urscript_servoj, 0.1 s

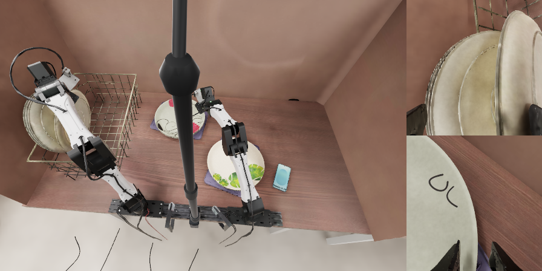R joints 24 151 133 -26 -1 -18, 620 24 69, 64 30 -70, 58 -79 19, 21. L joints 41 105 121 -55 -6 62, 351 605 364, 48 61 -63, -5 -70 -71, 81. Camera -180 -30 964, 54 2 -84, 8 -100 2
servoj([0.4134, 2.6394, 2.3150, -0.4513, -0.0239, -0.3140]) # right
rq_move(200) # right
servoj([0.7203, 1.8318, 2.1178, -0.9682, -0.1043, 1.0836]) # left
rq_move(41) # left

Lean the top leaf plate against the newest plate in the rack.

rq_move(203) # right
servoj([0.7347, 1.8535, 2.0527, -0.8542, -0.2146, 1.2336]) # left
rq_move(17) # left
